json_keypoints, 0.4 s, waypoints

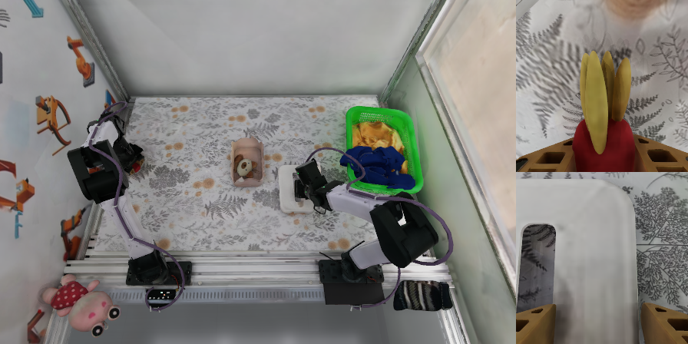R 290 -191 35, 55 -1 -83, 1 -100 1, 53. L 381 454 27, 0 0 -100, 84 -55 0, 28. Camera -164 -1 952, 49 -1 -87, -1 -100 1
{"right": {"points": [223.7, -190.6, 134.9, 289.9, -155.1, 34.5, 290.5, -227.8, 35.5]}, "left": {"points": [381.6, 453.9, 147.0, 401.2, 440.8, 26.9, 361.2, 467.0, 27.1]}}

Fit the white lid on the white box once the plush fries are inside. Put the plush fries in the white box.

{"right": {"points": [223.4, -190.7, 134.9, 289.8, -161.4, 34.7, 290.3, -221.8, 35.6]}, "left": {"points": [379.4, 348.2, 237.1, 400.5, 339.1, 118.8, 382.8, 348.2, 116.7]}}
